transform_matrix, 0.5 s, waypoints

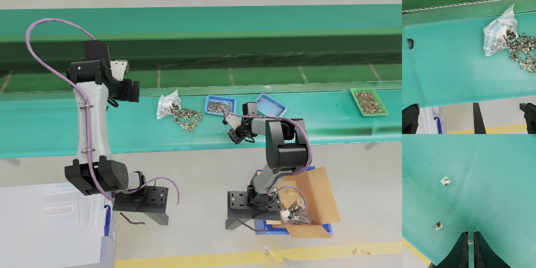R 303 -144 16, 30 32 -90, 73 -69 -1, 4. L 279 275 307, 48 1 -88, 0 -100 -2, 90. Camera -188 -9 894, 48 1 -87, 5 -100 2
right matrix: 0.619 0.726 0.300 0.303 0.650 -0.688 0.324 -0.144 0.442 -0.005 -0.897 0.016; gripper: 0.004
left matrix: 0.877 0.000 0.481 0.279 -0.008 -1.000 0.014 0.275 0.481 -0.016 -0.877 0.307; gripper: 0.090

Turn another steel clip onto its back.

right matrix: 0.635 0.726 0.266 0.301 0.662 -0.688 0.297 -0.144 0.399 -0.012 -0.917 0.041; gripper: 0.001
left matrix: 0.876 0.000 0.482 0.279 -0.008 -1.000 0.014 0.275 0.482 -0.016 -0.876 0.307
